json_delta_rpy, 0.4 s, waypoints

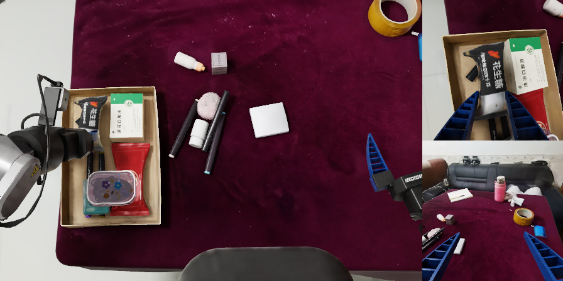R 343 -322 246, 94 24 -26, 25 -97 -1, 102. L 401 279 68, 39 -29 -87, -13 -96 26, 40. Camera 127 18 1151, 23 -1 -97, -2 -100 0

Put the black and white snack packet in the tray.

{"left": {"position": {"x": -1.2, "y": -0.4, "z": -9.9}, "rotation": {"roll": -0.1, "pitch": 0.1, "yaw": 0.0}, "grip": 0.34}}
